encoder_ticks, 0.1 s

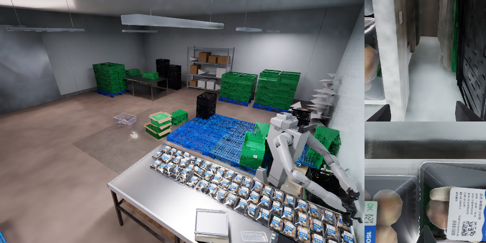R joints -62 -29 77 50 -61 -46 10, 819 -183 112, 40 22 -89, 48 -88 0, 0. L joints 59 15 -71 -54 -35 -24 78, 709 27 105, 0 -3 -100, -49 87 -2, 53. Torso joints -217. Base. Camera 966 -2039 1727, -79 42 -45, 47 88 0
1342,1722,2922,2622,1348,1521,2164,0,2716,2221,1241,1435,1655,1777,2930,53,-217,0,0,2048

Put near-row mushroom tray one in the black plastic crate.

1341,1738,2951,2596,1342,1541,2187,0,2716,2209,1236,1459,1645,1768,2909,54,-217,0,0,2048
